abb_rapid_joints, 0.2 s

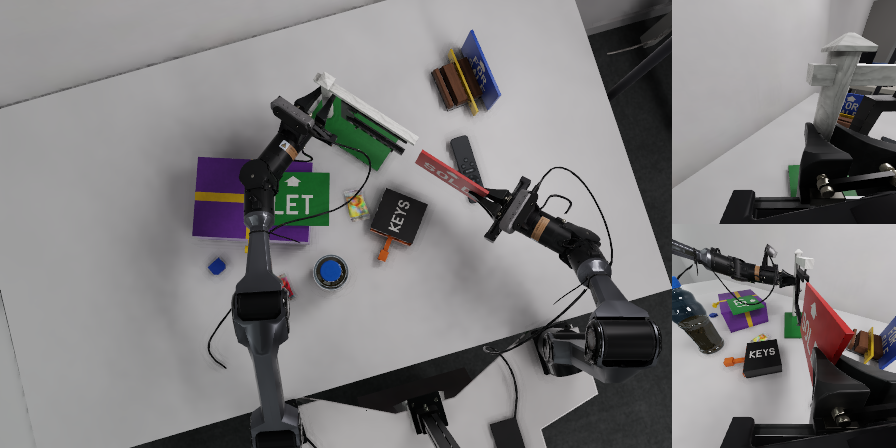R joints -16 88 -27 -70 -59 34, 342 -206 147, 71 62 -32, 66 -75 0, 6. L joints -13 140 -114 77 -40 -67, 609 25 159, 61 -77 -16, -78 -62 0, 21. Camera 223 105 1470, 10 -2 -99, -27 -96 -1
T_ROB_R: MoveAbsJ [-16.4,88.1,-27.0,-70.5,-59.1,33.5], vmax, fine, tool0;
T_ROB_R: g_MoveTo 5.8;
T_ROB_L: MoveAbsJ [-13.0,140.2,-113.8,77.1,-40.1,-66.5], vmax, fine, tool0;
T_ROB_L: g_MoveTo 21.1;

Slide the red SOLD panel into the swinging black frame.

T_ROB_R: MoveAbsJ [-13.2,88.6,-28.0,-66.7,-56.7,32.1], vmax, fine, tool0;
T_ROB_R: g_MoveTo 0.0;
T_ROB_L: g_MoveTo 8.1;
